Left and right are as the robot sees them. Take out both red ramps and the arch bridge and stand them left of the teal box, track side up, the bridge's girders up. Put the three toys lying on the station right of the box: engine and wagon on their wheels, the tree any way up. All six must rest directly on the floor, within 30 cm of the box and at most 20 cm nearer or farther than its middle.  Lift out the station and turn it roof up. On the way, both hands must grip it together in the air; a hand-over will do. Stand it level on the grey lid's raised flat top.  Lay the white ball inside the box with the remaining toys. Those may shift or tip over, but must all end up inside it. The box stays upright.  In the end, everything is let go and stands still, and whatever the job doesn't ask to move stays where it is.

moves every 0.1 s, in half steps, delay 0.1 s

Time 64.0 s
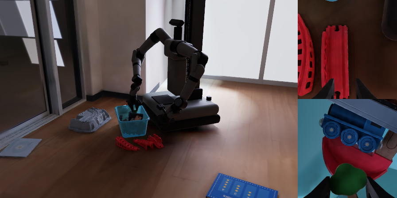C520 R472699728510599502412510453033e480599793 L520692643468580550587504550020e575577634

R494430511
R494448511
R499476510
R499492508
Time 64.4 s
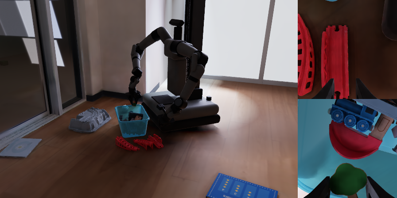C520 R472686728509600502412509453033e479590796 L520692643468580550587504550020e575577634

R501500509
R501502509
R502502507
R502502507
R500500506
R499500502
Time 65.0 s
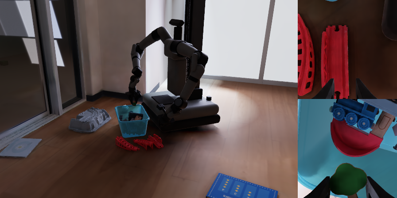C520 R472686729509600503412510454033e479589797 L520692643468580550587504550020e575577634

hold
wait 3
R471500515491508497490 L490492516495514502500
R442496532481516493490 L480482531490526505500
R401498558473526492490 L461464556484546509500
